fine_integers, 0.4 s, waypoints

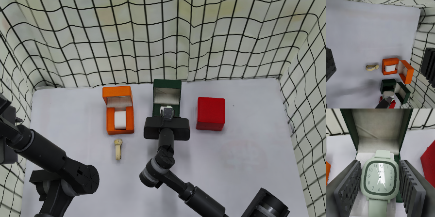R 592 -22 131, 78 -13 -62, -16 -99 0, 35. L 458 403 374, 31 1 -95, 95 -1 31, 80. Camera 77 54 1232, 44 -5 -90, -11 -99 0
59210,-2157,13148,27548,-2212,13380,3454,45838,40280,37374,20603,20511,3331,8000

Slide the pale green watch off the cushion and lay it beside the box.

66185,-1763,23294,26420,-3468,19195,0,45833,40288,37373,20601,20514,3329,8000
